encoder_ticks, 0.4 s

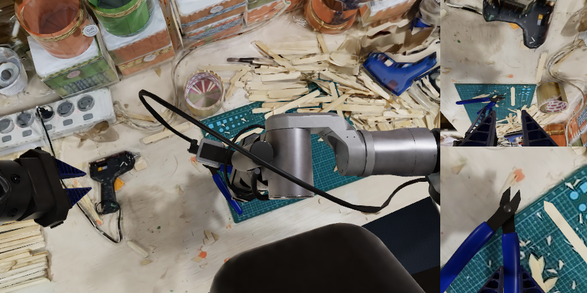R joints -46 -40 57 -117 -46 81 -72, 303 -52 62, 17 27 -95, 84 -55 0, 15. L joints -27 63 -9 -109 90 88 -38, 343 212 195, 4 -44 -90, 100 9 0, 25. Camera 152 31 1119, 19 -6 -98, -30 -95 0
1525,1589,2701,720,1530,2970,1234,15,1745,2764,1944,813,3076,3044,1613,25

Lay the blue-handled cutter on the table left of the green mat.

1497,1713,2720,788,1578,3015,1268,0,1745,2764,1944,813,3076,3044,1613,26
